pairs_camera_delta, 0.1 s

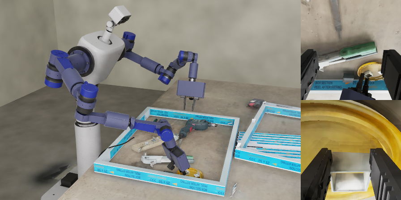R 152 339 1524, 34 81 48, -44 -31 84, 23. L 212 44 1779, -12 99 -2, 95 11 -31, 40. Base. Camera 871, 0 -94 -34

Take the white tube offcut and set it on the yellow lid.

R: grip=-2 | L: rotation rx=+0.0 ry=+0.0 rz=-0.1 grip=+1 | base forward=+0 left=+0 turn_left=+0.0
